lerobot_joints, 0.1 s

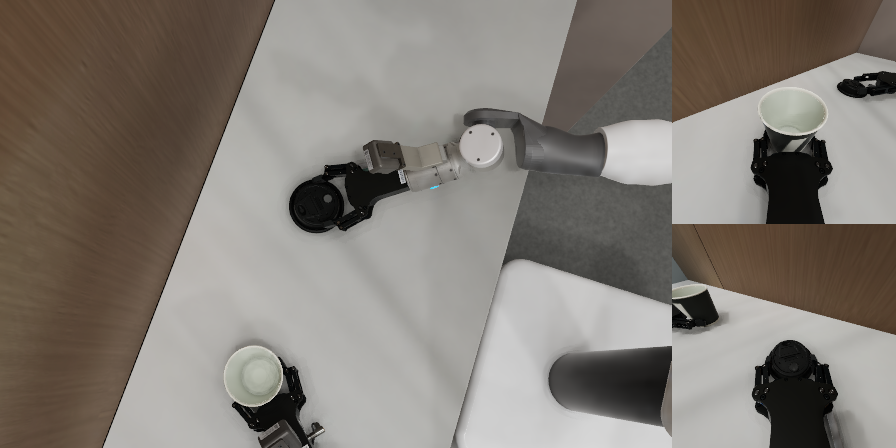R joints 20 18 -23 -77 18 19 15, 611 -102 25, 80 48 -35, 51 -86 0, 66. L joints -27 30 25 -60 -28 3 -37, 621 188 22, 71 -63 -31, -66 -75 0, 67. Camera 517 133 1058, 6 -19 -98, -95 -30 0
{"right_j1.pos": 20.5, "right_j2.pos": 18.1, "right_j3.pos": -23.2, "right_j4.pos": -77.0, "right_j5.pos": 17.6, "right_j6.pos": 19.3, "right_j7.pos": 15.2, "right_grip.pos": 92, "left_j1.pos": -27.4, "left_j2.pos": 29.8, "left_j3.pos": 25.0, "left_j4.pos": -59.9, "left_j5.pos": -27.6, "left_j6.pos": 3.2, "left_j7.pos": -37.0, "left_grip.pos": 93}

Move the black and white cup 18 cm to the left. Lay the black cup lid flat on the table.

{"right_j1.pos": 20.5, "right_j2.pos": 18.0, "right_j3.pos": -23.2, "right_j4.pos": -76.8, "right_j5.pos": 17.6, "right_j6.pos": 19.1, "right_j7.pos": 15.4, "right_grip.pos": 63, "left_j1.pos": -27.4, "left_j2.pos": 29.9, "left_j3.pos": 24.9, "left_j4.pos": -59.8, "left_j5.pos": -27.6, "left_j6.pos": 3.2, "left_j7.pos": -36.9, "left_grip.pos": 89}
